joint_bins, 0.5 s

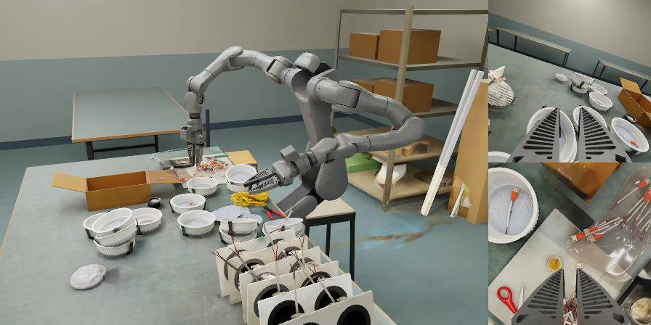R joints 58 -70 -147 -110 81 -63 13, 414 -381 70, 3 3 -100, 62 -78 -1, 22. L joints 145 16 -17 -161 -42 12 14, 369 269 196, 94 -2 -33, 9 -95 30, 35. Camera 894 1617 823, -33 -88 -34, -94 35 0

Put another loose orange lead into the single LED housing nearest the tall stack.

137 127 112 132 113 139 143 49 128 128 128 128 128 128 128 76
